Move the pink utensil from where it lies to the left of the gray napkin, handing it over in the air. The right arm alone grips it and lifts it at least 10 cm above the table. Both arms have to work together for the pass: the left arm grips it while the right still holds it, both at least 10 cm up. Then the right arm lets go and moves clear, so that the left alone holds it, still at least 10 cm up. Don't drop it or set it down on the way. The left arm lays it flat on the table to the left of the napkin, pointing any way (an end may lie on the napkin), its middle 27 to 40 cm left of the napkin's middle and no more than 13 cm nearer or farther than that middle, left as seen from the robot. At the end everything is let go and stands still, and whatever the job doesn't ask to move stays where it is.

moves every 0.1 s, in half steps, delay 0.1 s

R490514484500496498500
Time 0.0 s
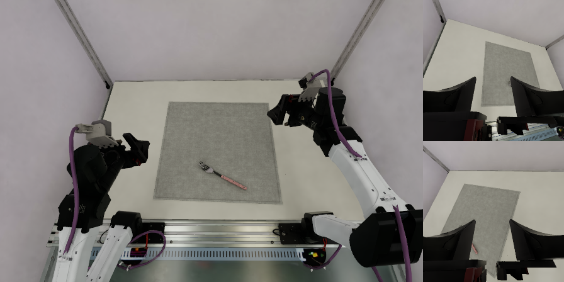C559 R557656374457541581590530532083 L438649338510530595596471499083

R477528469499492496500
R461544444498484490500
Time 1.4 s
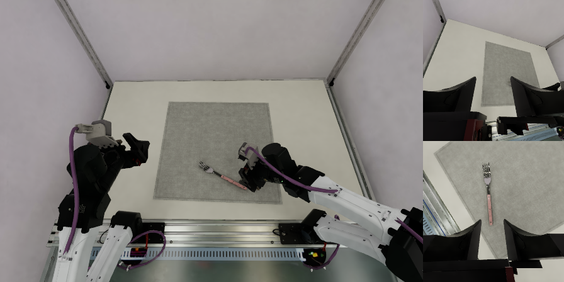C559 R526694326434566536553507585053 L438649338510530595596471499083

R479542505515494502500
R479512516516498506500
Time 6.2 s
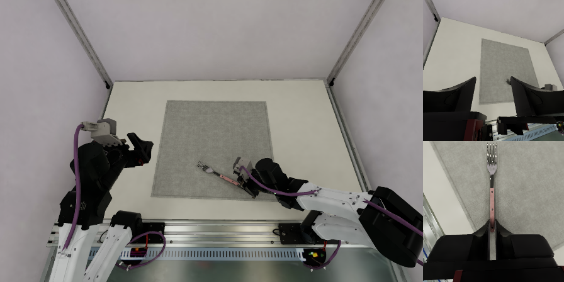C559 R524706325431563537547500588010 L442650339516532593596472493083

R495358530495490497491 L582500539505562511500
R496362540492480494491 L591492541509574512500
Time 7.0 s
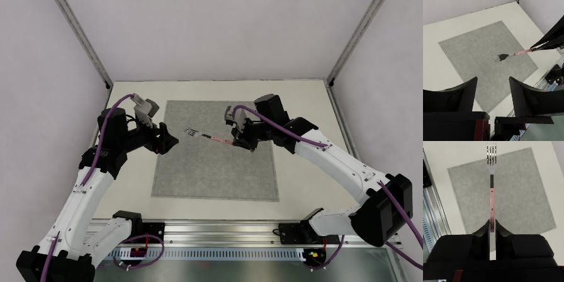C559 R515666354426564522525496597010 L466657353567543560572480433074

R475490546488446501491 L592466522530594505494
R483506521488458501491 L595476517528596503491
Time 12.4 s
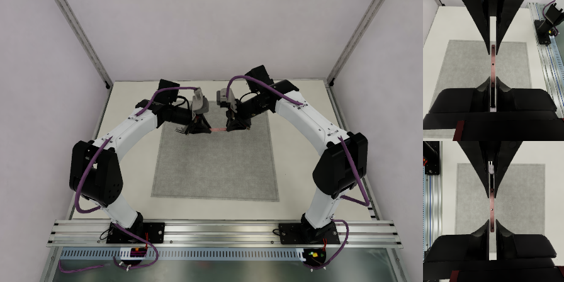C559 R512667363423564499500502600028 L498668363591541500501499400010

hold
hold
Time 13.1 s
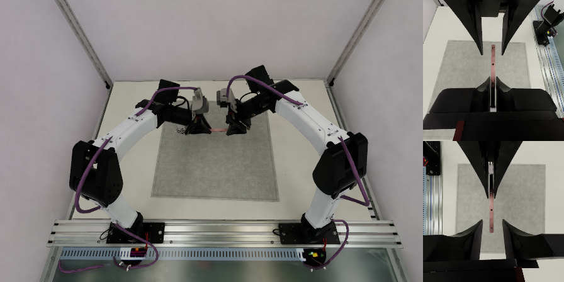C559 R512667363424564498500503600046 L498668363592540500500498400010

R597442492503524505506 L451494502
R624436483504532509514 L416492503502494500491
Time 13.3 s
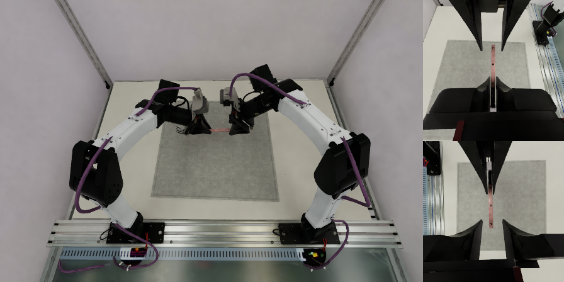C559 R516665364423564501504503600050 L498669362591540499500498400010

R636448467502538510510 L386486507504488499491
R624472462496534507512 L359482507506476500491
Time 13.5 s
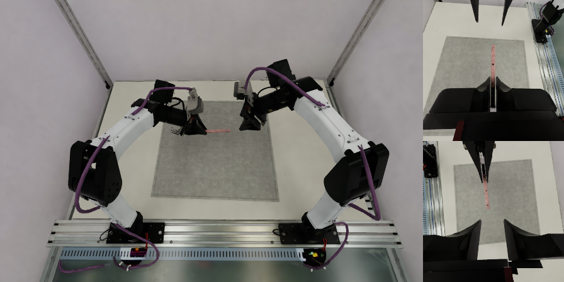C559 R526658364422562511513499599057 L492670363591541500502496400010

R609490466493530506505 L345480499506470500491
R580500473491520504500 L337484494508458500491
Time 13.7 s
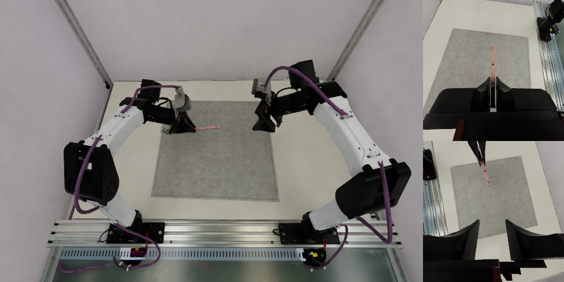C559 R538652362422559522525497597065 L477669366591541510512496401010

R560510476490512502500 L336492495506450500491
R534514479490504502500 L345508499504442501491
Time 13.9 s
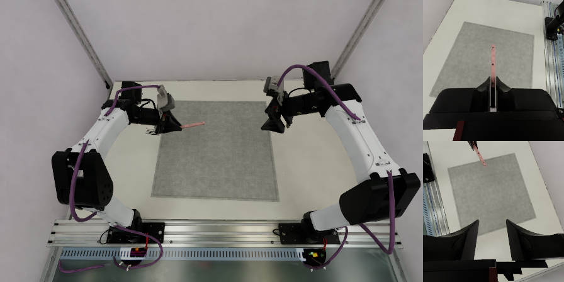C559 R544651361423558526531499595065 L464669366588541522526496403010

R515516480492500500500 L355516508503436503491
R506516482494498500500 L371526519505430505491
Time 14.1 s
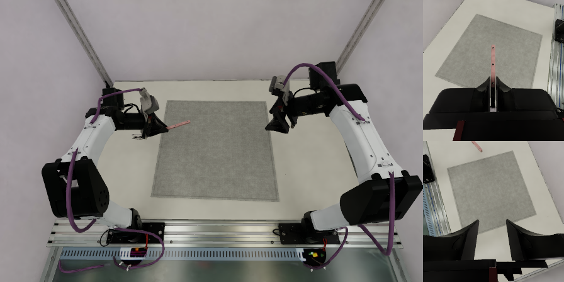C559 R546651361423558525531500595065 L452670365584541535540495408010

R502516485 L377532529504424507491
R503514487 L382540539505418511491
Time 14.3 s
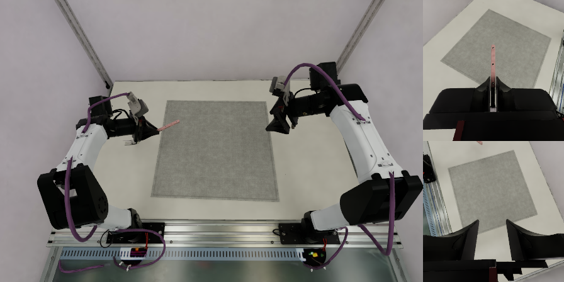C559 R546652360423558525531500595065 L446673365580541544551494414010

R503514487 L384544546505414511491
R503514487 L387556550507410513491
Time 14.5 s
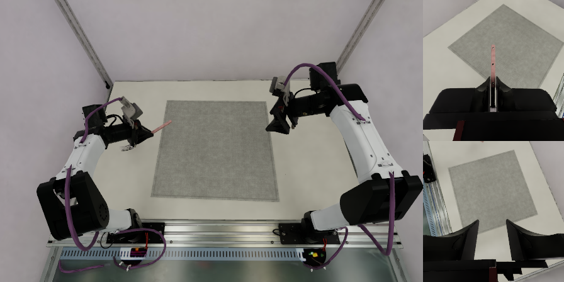C559 R546652360423558525531501595065 L440677366571543556565493424010

R503514489 L389564551507408513491
R503514489 L396578552509410512491
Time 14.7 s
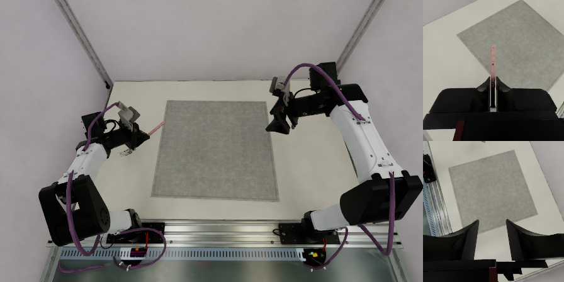C559 R546652360423558525531501595065 L434684367559546566577492437010

R503514489 L402584554512414514491
R503514489 L418580550516434513491
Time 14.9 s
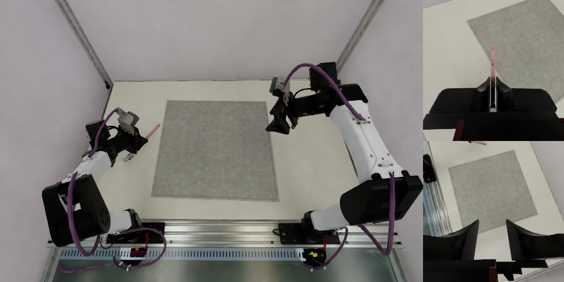C559 R546652360423558525531501595065 L429693368546548575587492452010

R503514489 L435574544518452512491
R503512489 L453546541521470511491
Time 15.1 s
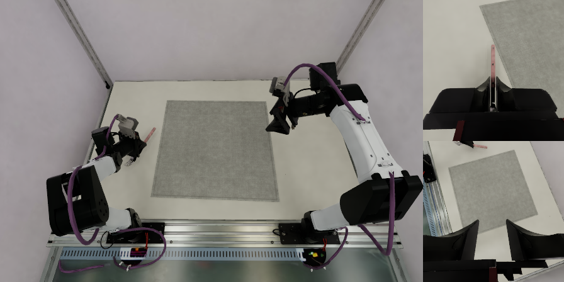C559 R546652360423558524531501595065 L425703368535551579593491465010

R502508491 L462524539524480512491
R503504495 L468508537524486512491
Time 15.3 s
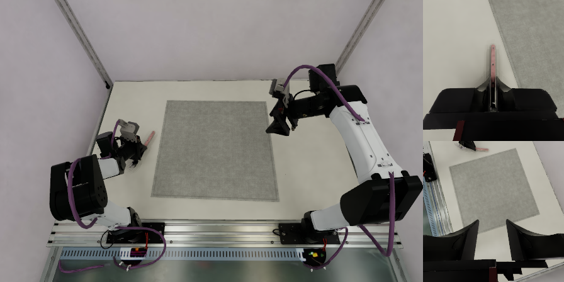C559 R546653359423559523530502595065 L424709369531551580595492469010

L472510528519488512491
L477518514513488509491
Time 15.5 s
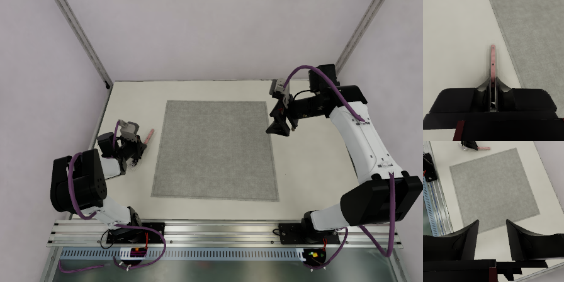C559 R546653359423559523530502595065 L423710372529547583595495469010

L481526505506488507491
L481526497500486506491
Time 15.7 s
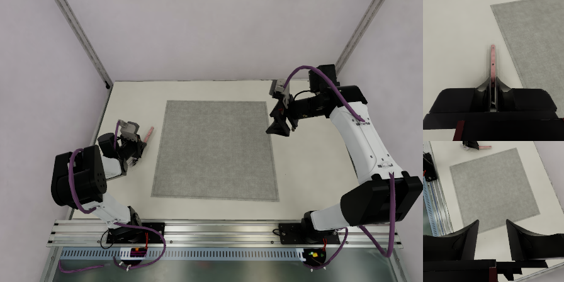C559 R546653359423559523530502595065 L422710374529543585595498469010

L483526492495486505491
L484526487493486504526
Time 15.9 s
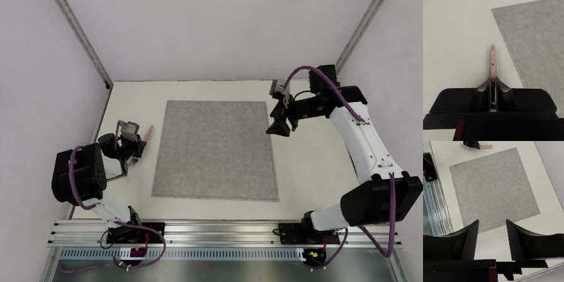C559 R546653359423559523530502595065 L422710375529541587595499469010

L484526486490486502526
L484526486490486502523
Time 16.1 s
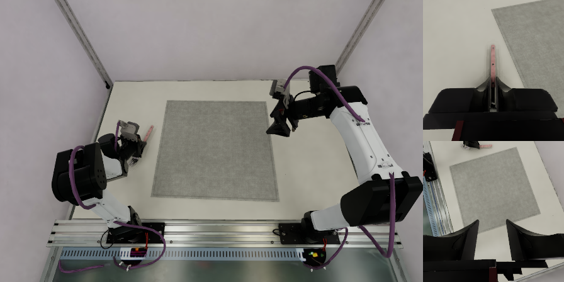C559 R546653358423559523530502595065 L422710375528541587595500469022

L488526485490488502500
L488526485490488502500
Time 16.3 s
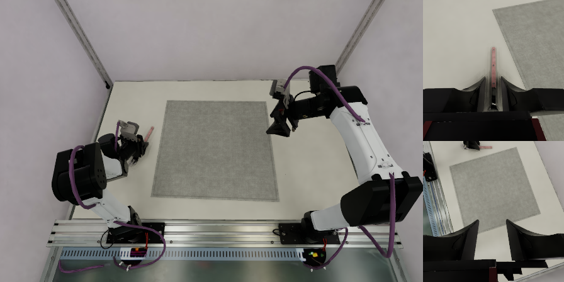C559 R546653358423559523530502595065 L421710375528541587595500470034

L488526485490488502500
L488526485490488502500
L487508483490488502500
L487488483490488502500
L485456475490490502500
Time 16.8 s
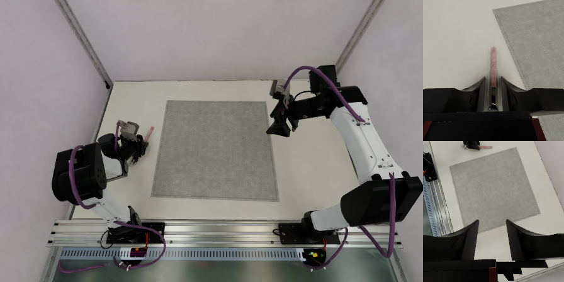C559 R546653358423559523530502595065 L421710375527542587596499470034

L484428471492490502500
L481398466497492503506
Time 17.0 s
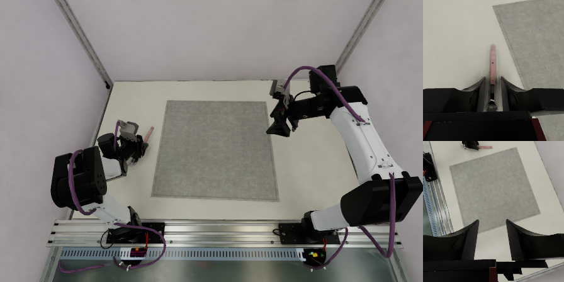C559 R546653358423559523530502595065 L422708373527544586596498471034

L476386463501492504506
L472394462499492504519
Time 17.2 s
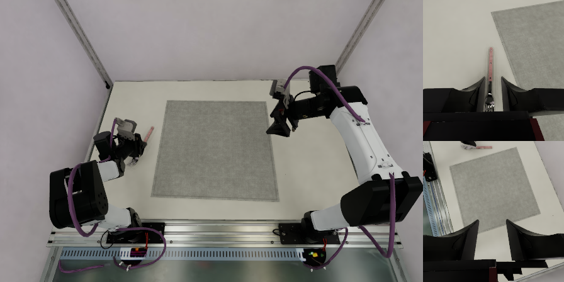C559 R546653358423559523530502595065 L422700370526544586596498471038

L474410461497494503515
L483434467495498503514
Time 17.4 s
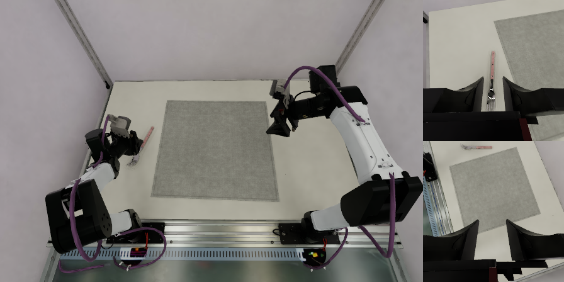C559 R546653358423559523530502595065 L420690367524543587597499474054

L487450472
L489466482
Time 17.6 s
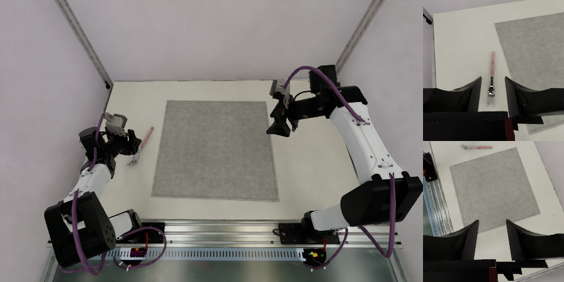C559 R546653358423559523530502595065 L419687366524544586597498474056

L487474491
L486474502505500505500
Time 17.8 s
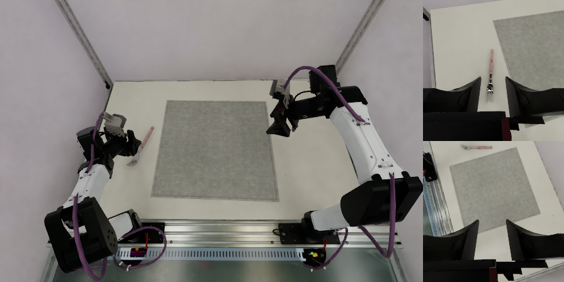C559 R546653358423559523530502595065 L420687364525547585596496474057

L485472506508498506500
L484468510510498508500
